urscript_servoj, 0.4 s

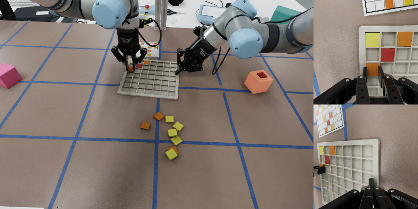R joints 91 -54 102 -143 -57 7, 624 -79 20, 4 54 -84, -6 -84 -54, 0. L joints -101 -128 -88 -53 91 -7, 638 112 21, 0 0 -100, -8 -100 0, 24. Camera 14 7 500, 67 -1 -75, 3 -100 3
servoj([1.5883, -0.9454, 1.7767, -2.4918, -0.9906, 0.1191]) # right
rq_move(255) # right
servoj([-1.7683, -2.2283, -1.5370, -0.9309, 1.5798, -0.1275]) # left
rq_move(184) # left

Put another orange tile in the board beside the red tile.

rq_move(140) # left
